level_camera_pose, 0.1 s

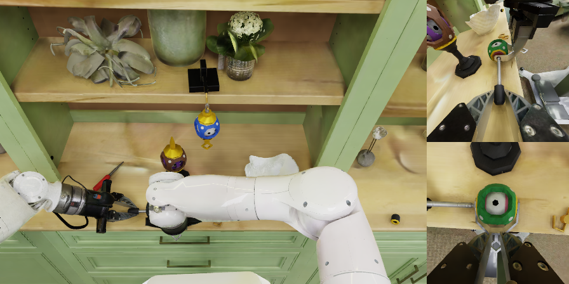R -86 892 425, -1 97 26, 100 -1 7, 14. L -219 880 474, 75 63 18, 2 25 -97, 17. Camera 909, 2 76 65, 100 -2 0
R478723356499597526600499507014 L445720368575563518502525403017

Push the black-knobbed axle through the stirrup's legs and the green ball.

R478723356499597526600499507000 L447720369575563518502526403003
